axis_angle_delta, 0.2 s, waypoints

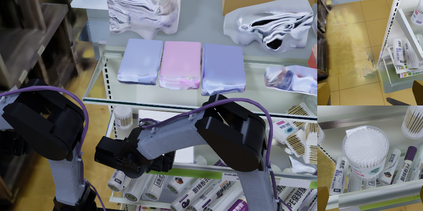R 209 85 81, 77 -13 -62, -16 -99 0, 91. L 149 438 175, 75 -15 -65, -18 -98 1, 84. Camera -354 -2 846, 69 8 -71, 12 -99 0

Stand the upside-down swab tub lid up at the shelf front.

right position: 1.3 0.7 0.2; rotation: -0.39 -0.86 0.32 1.2; gripper: 9.2
left position: 0.0 0.0 0.0; rotation: 0.67 0.73 -0.13 0.4; gripper: 8.4
